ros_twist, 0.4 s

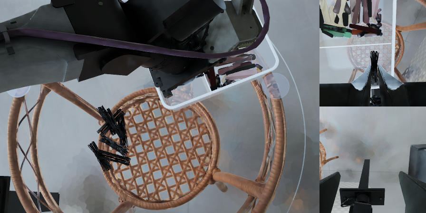R 275 -439 323, 50 0 -87, 2 -100 1, 87. L 196 -14 89, 11 -46 -88, -93 -36 7, 10. Camera 13 -29 700, 21 9 -97, 2 -100 -9

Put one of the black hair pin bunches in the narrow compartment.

right_twist: {linear: {x: 0.000, y: 0.000, z: 0.000}, angular: {x: 0.00, y: 0.00, z: 0.00}}
right_gripper: {position: 0.087}
left_twist: {linear: {x: 0.003, y: 0.004, z: -0.071}, angular: {x: 0.13, y: 0.05, z: 0.00}}
left_gripper: {position: 0.000}
